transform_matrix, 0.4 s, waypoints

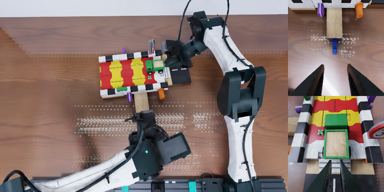R 462 -45 80, -12 70 -70, 99 14 -3, 15. L 172 39 135, 51 6 -86, 12 -99 1, 40. Camera 54 30 794, 35 2 -93, 0 -100 -2
right matrix: -0.075 0.990 -0.119 0.462 0.700 0.137 0.701 -0.045 0.710 -0.031 -0.703 0.080; gripper: 0.015
left matrix: 0.853 0.122 0.508 0.172 0.109 -0.993 0.056 0.039 0.511 0.008 -0.860 0.135; gripper: 0.040

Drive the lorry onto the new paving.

right matrix: -0.083 0.991 -0.108 0.461 0.706 0.135 0.696 -0.029 0.704 -0.019 -0.710 0.092; gripper: 0.014
left matrix: 0.852 0.122 0.510 0.172 0.109 -0.992 0.054 0.039 0.513 0.009 -0.859 0.135
